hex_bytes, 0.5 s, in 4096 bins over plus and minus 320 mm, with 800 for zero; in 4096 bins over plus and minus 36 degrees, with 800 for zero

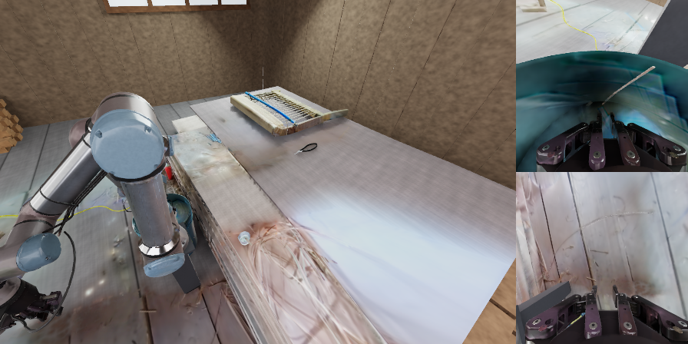R -623 726 192, 3 100 2, -95 3 -32, 32. L -600 1010 746, -40 86 32, 48 -10 87, 18. Camera 919, 0 65 76, 100 0 0

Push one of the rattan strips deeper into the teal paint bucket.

800800800800800800A2A7FC7F781B8218137D3CB6
